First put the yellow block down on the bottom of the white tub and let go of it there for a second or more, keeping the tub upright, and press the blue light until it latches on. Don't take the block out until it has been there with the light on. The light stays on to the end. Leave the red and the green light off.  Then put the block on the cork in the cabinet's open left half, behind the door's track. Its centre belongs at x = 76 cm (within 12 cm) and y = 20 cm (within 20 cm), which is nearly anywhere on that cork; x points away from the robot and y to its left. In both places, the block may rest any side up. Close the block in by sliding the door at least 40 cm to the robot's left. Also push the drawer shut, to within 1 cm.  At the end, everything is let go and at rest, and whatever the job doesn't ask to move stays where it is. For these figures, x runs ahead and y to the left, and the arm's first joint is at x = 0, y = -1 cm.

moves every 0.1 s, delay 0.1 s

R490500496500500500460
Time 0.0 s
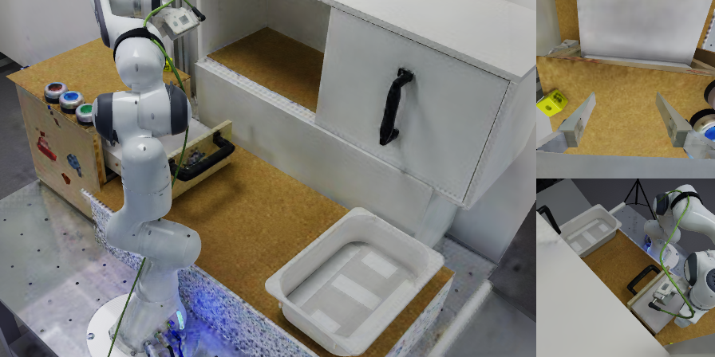C540 R421737655495600502558501582080e441693538

R481500492500500499460
R469500487500500499460
R461499483499501499460
R458499480499501498468
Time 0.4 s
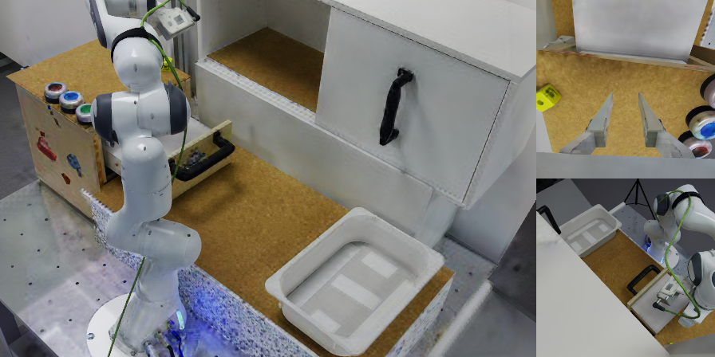C540 R414737654495600502557502582015e440693538

R458499477499501498486
R460499476
R462500475500502497500
R464500475500502497500
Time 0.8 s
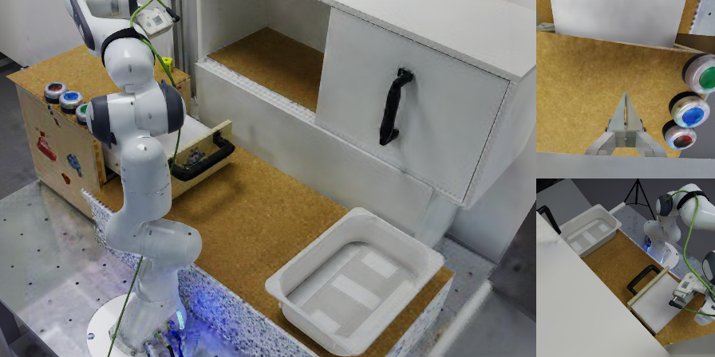C540 R400737649495600501557502582000e438693537

R464501474499502497500
R464501475499502497500
R465501476499502497500
R465501477500502497500
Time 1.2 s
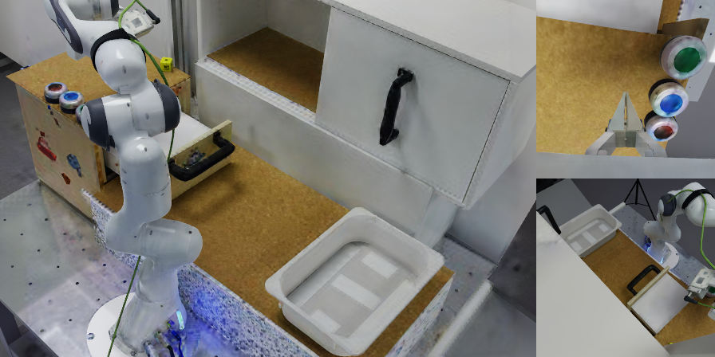C540 R387736643496600500557502582000e435693535

R465501477500501496500
R466503478500501496500
R467504480500501496500
R472512483500502496500
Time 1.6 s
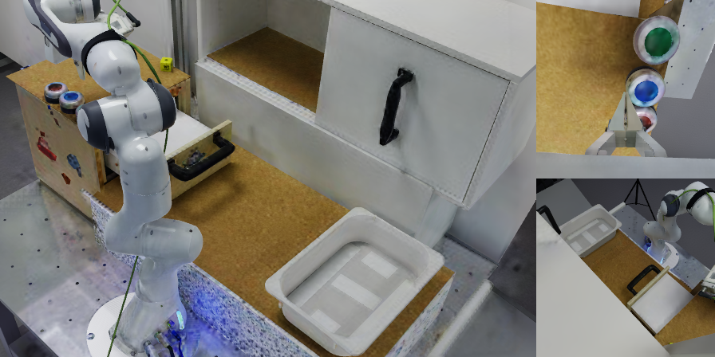C540 R375736637497600500557502582000e434693535

R477519487500502497500
R487519492500502497500
R493523498
R498523502
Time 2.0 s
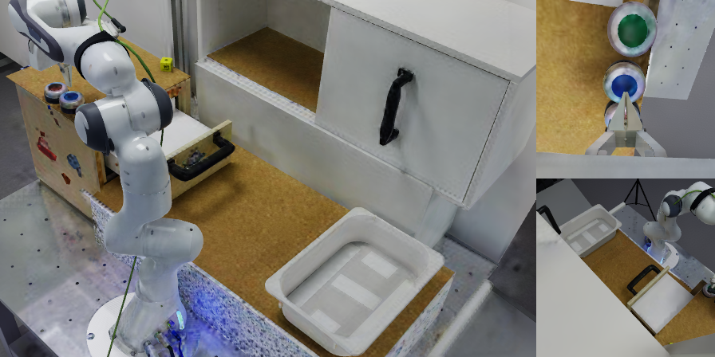C540 R369740633498600498557502582000e432693534

R500521503
R500520502
R501517501
R501515501
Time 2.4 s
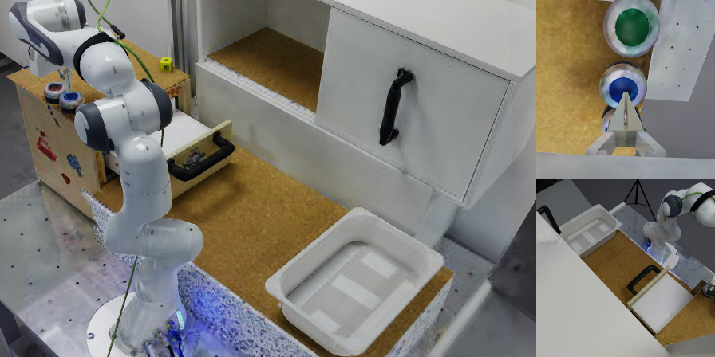C540 R368745633499600498557502582000e432693534

R502511500
R502511500
R502511500
R502512500
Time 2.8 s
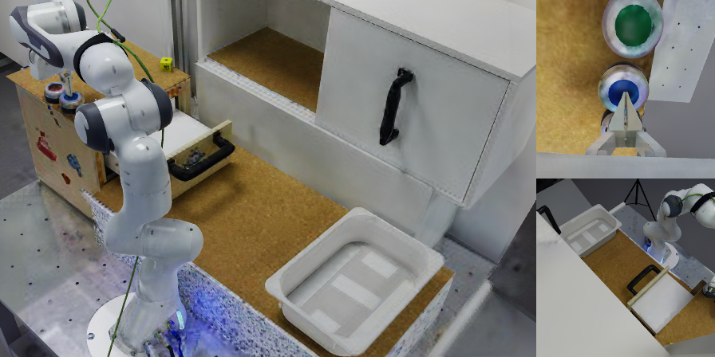C540 R368747633499600498557502582000e432693534

R502514499
R503514499
R503514498
R503513498
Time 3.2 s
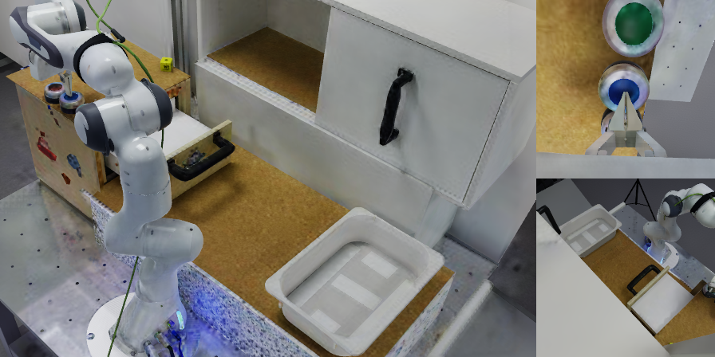C540 R368748634499600499557502582000e432693534

R503513498
R503513498
R503513498
R503513498
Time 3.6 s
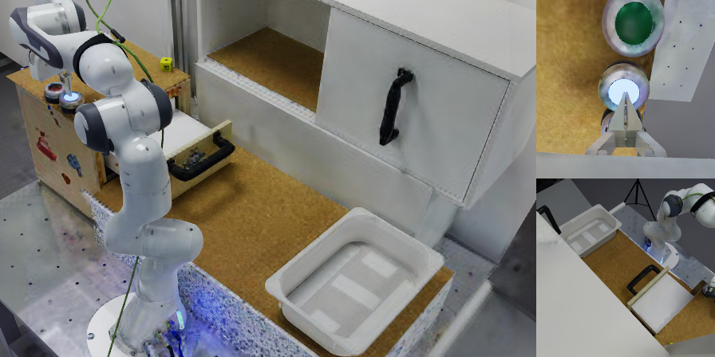C540 R368748634499600500558501582000e432693533

R503511498
R503510498
R503510498
R503510498
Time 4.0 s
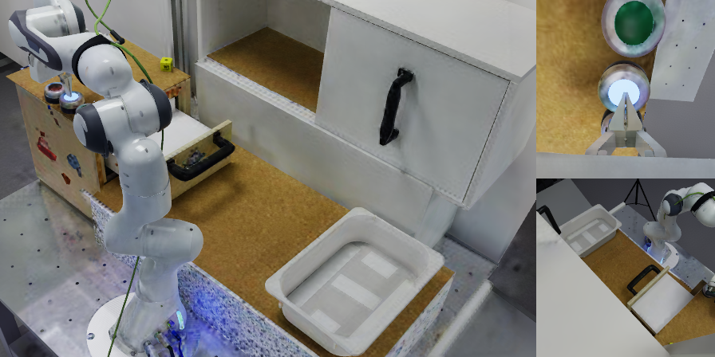C540 R368748634499600501558500582000e432693532

R503510498
R503510498
R503510498
R503510498
R503510498
R503510498
R503510498
R503499498
R503488498
R506476501499500499540
R510464503499500499540
R514465507500504499540
R517470512501508500529
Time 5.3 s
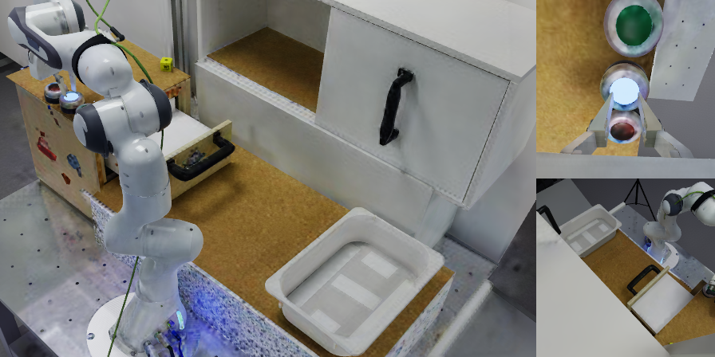C540 R369743634499600502558499581046e432693532

R523482518501513501515
R528490521502516501505
R534495526503518502500
R537496530505520502500
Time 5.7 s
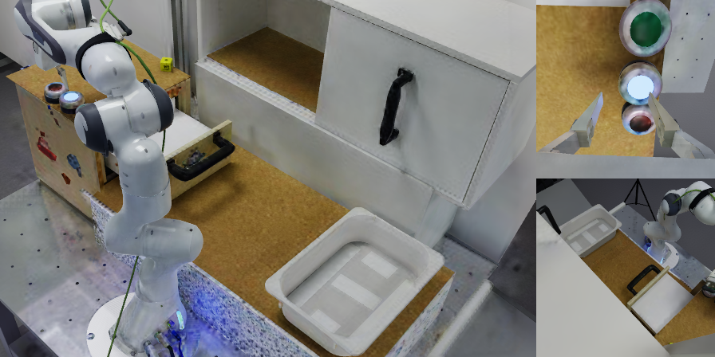C540 R375740639498600505569498572060e433693533

R539498531506521502500
R540499531506521502500
R540499529506521501500
R540499529506521501500
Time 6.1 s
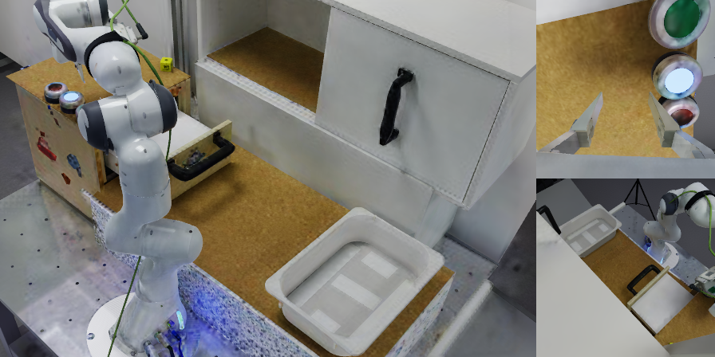C540 R386741650497599510583497556060e435693534

R539498528507522501500
R539499529507522501500
R539499529507522501500
R540499529506522501500
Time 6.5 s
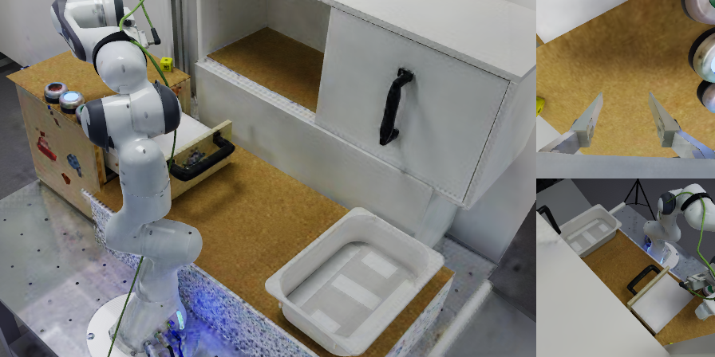C540 R397742659498598517593496536060e437693535

R539500529506521501500
R539500530506521501500
R538501531506521502500
R538501532506522502500
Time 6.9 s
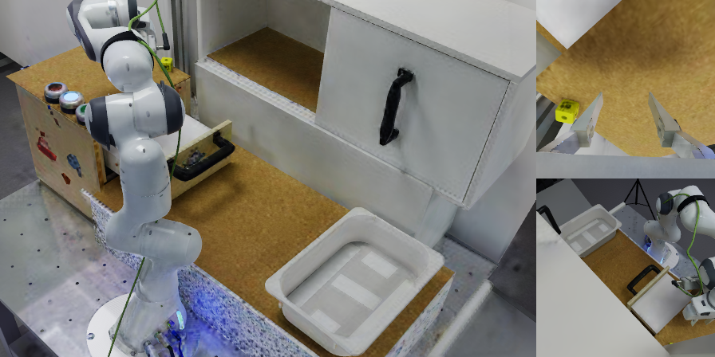C540 R409742667501597524599496515060e438693536

R538501532506522502500
R536500531505520502500
R527499524504515501500
R523497522504513501500
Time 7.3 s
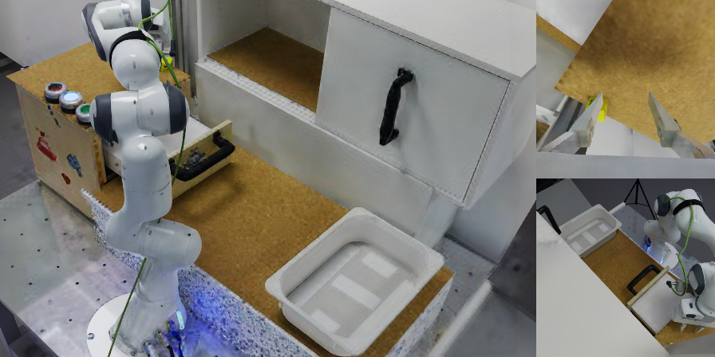C540 R419744675504596529600497495060e440694539

R519496520503512501500
R518495519503511501500
R517495518502509501500
R515495516502507501500
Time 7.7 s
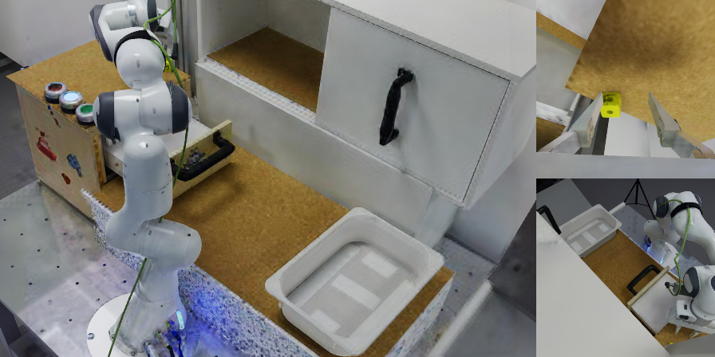C540 R424745679506595531599498484060e441694541

R513495515502506501500
R512495514502506501500
R511495513501506500500
R511496512501506500500
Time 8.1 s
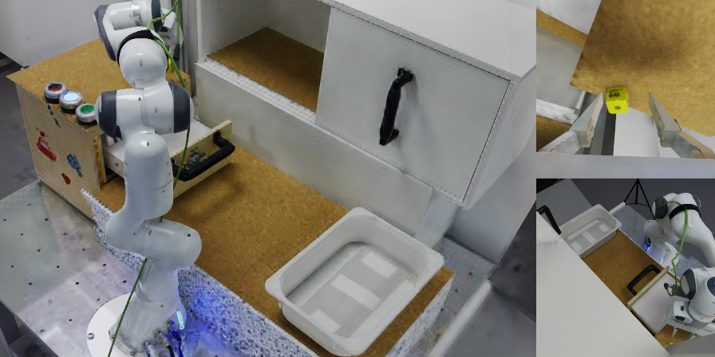C540 R427745682507594533598500479060e442695542

R511496512501505500500
R509496510501504500500
R507495509
R505495507
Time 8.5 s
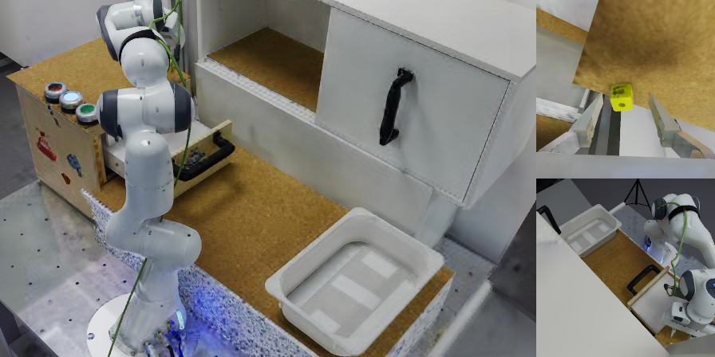C540 R428745683508594533597500476060e442695543

R504495506
R504495506
R504495506
R503496505
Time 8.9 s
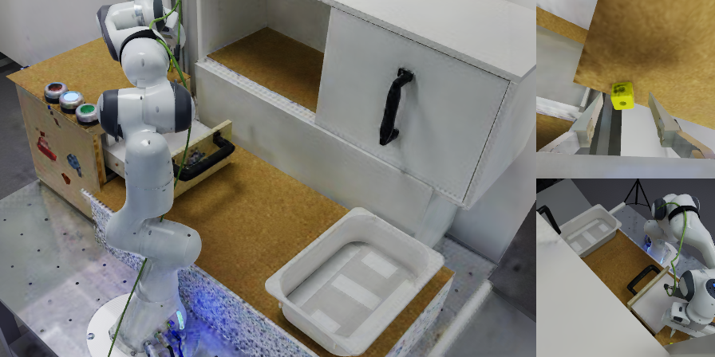C540 R429745684509594534597500475060e442695544

R502498503
hold
hold
R500500497
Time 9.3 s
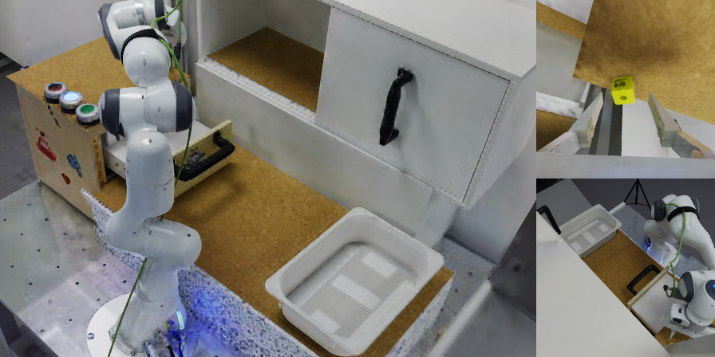C540 R429744686509594534597500474060e443696545

R500500497
R499500498
R499500498
hold
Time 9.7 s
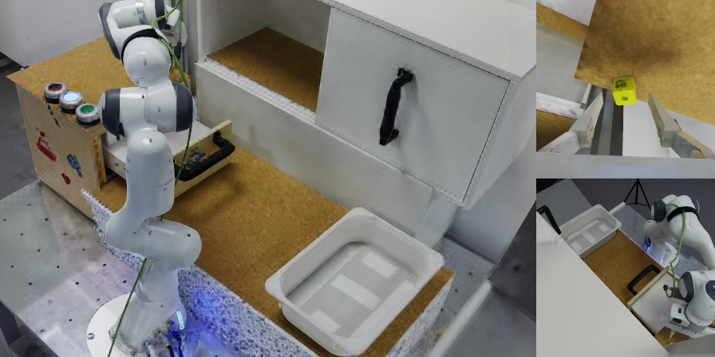C540 R430744685509594533597500474060e443696546

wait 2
R501508506
R503514512
R503515513
R503517516
R502515518
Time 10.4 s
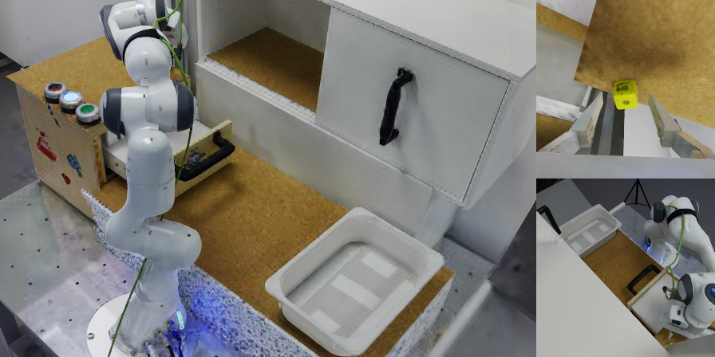C540 R431748686510594531597499474060e443697547

R502513518
R501511517
R500508515
R500507513
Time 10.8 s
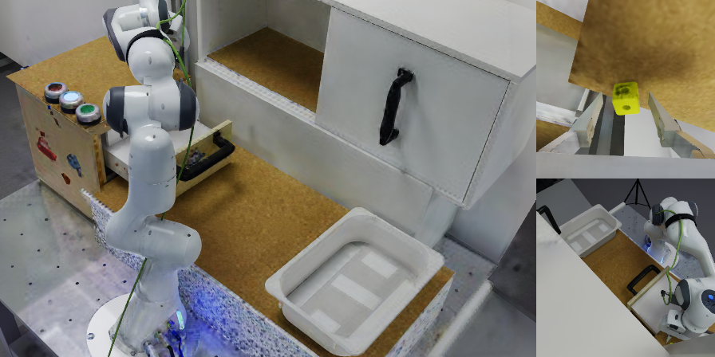C540 R431751689510595531597499474060e444698550

R500507512
R499508511
R500509511
R499507510
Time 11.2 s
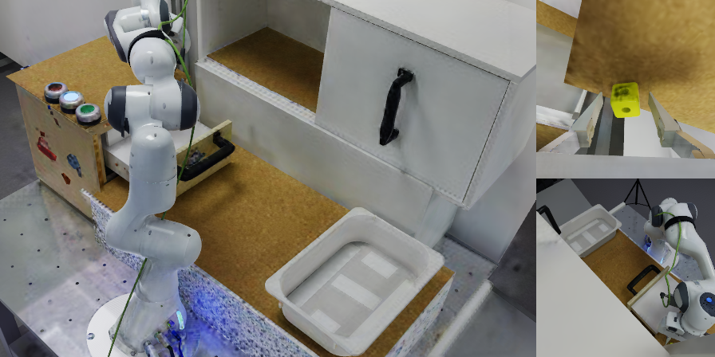C540 R432753690509595531597499474060e445699552

R499505508
R499503507
R499501506
R499501506
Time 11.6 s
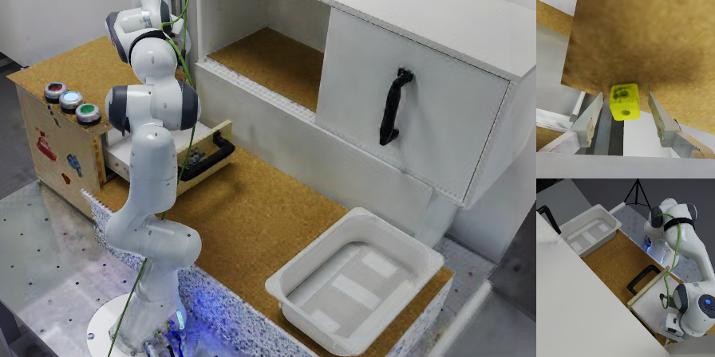C540 R432755691509595531597499474060e445699552

R499501506
R499502505
R500502503
R501502501
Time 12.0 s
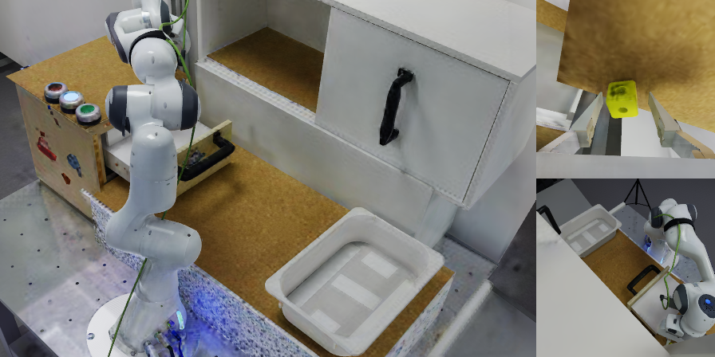C540 R431754693509594533597500475060e445699553

hold
hold
hold
hold
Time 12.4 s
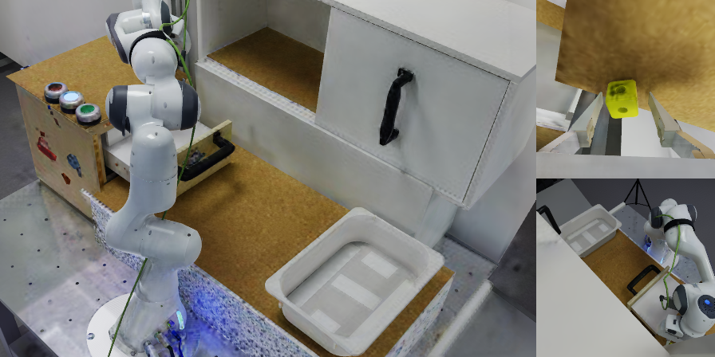C540 R431755693509594533597500474060e445699553

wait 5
R500499499500500500460
R500499499500500500460
R500499499500500500460
R500499498500500500466
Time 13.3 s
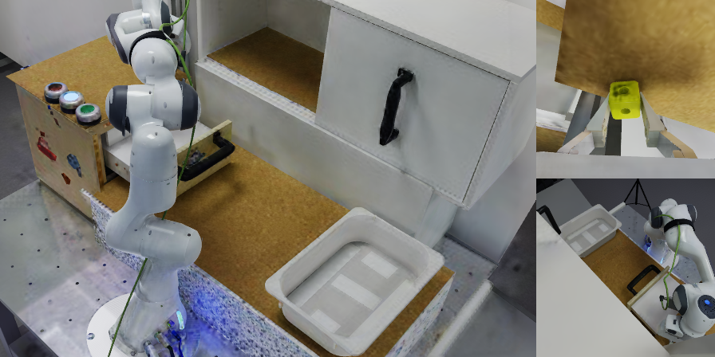C540 R431755693509594533597500474036e445699553

R500499498500500500466
R500499499500500500466
hold
hold
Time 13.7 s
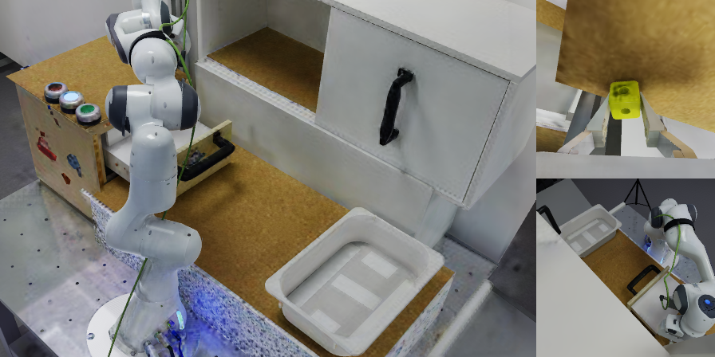C540 R431755693509594533597500474036e445699552

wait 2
R499490494
R497480489
R499467473499499500490
R500458458498498501490
R506467448497493501490
R513479443496488500490
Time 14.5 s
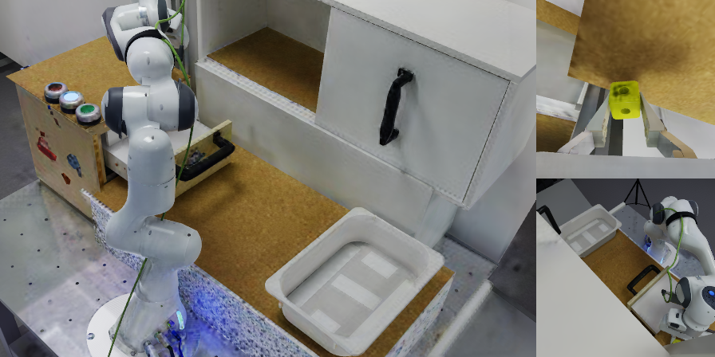C540 R431744686508593535597501475036e443696545

R518492443495485500490
R521502444494484500490
R521506445495484500490
R519507446495484500490
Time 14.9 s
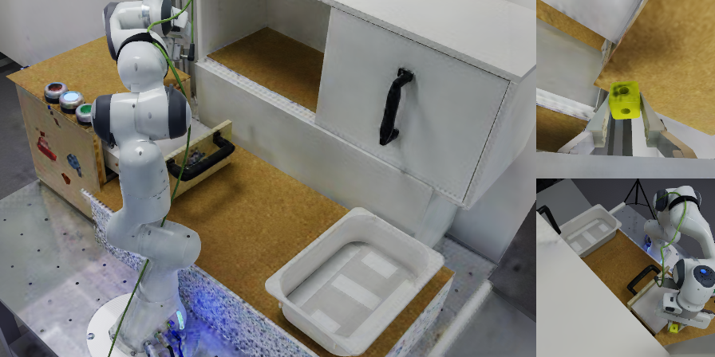C540 R437742672504595532599500489036e440692531

R518506447496485500490
R518505448496485500490
R517505449497486500490
R518505450497486500490
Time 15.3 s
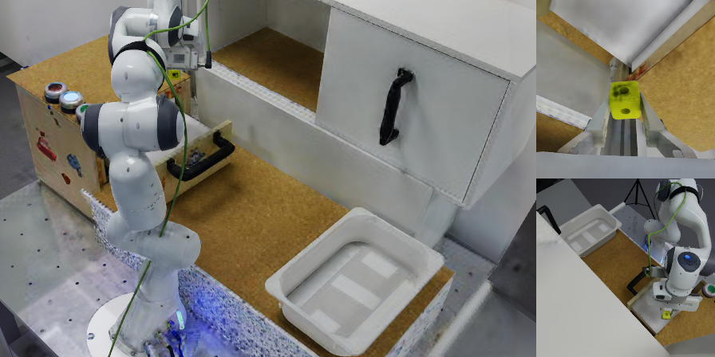C540 R444743658500596529600499501036e438691519

R518505450497486500490
R518505452497486501490
R519505453497486501490
R520505455498487501490
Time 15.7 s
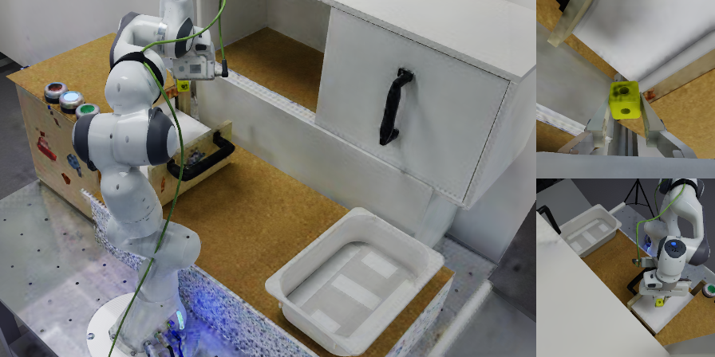C540 R452745645497596527599499512036e436691508

R519506457498487500490
R520506458498487500490
R520506459498487500490
R520506460498487500490
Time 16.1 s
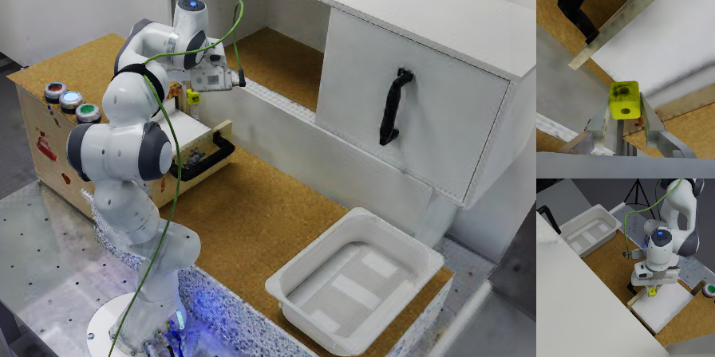C540 R461748632495597525598499521036e435693500

R522506461499487500490
R523506462499488500490
R524506463499489500490
R525506463499489500490
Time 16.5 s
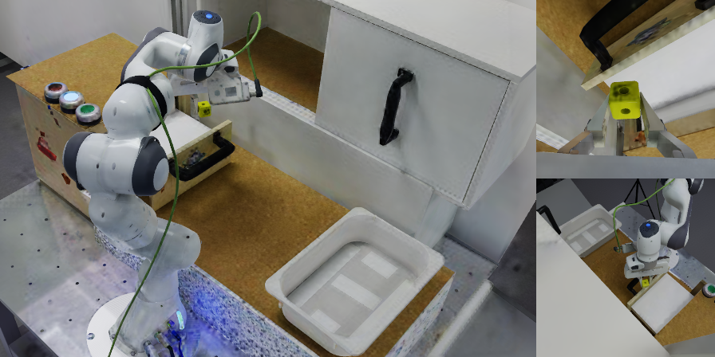C540 R469751621493597523595500530036e434695493

R527506464499489499490
R528506464498489498490
R529506464498490498490
R530506464498490497490
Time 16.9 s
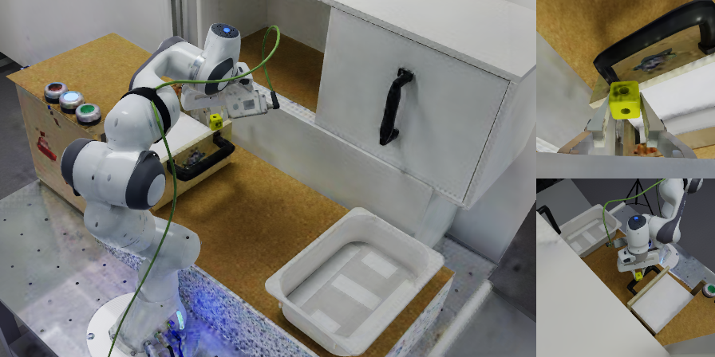C540 R478755611490597522593501537036e433696487

R530505464498490497490
R531504463498490497490
R531504463498490498490
R531504463498490498490
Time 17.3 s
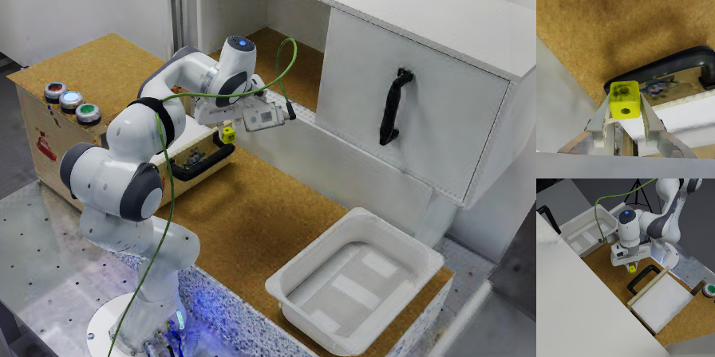C540 R487758600489597521590501544036e433698483

R532504464498490498490
R533503464498490497490
R533503464498490497490
R533503463498490497490
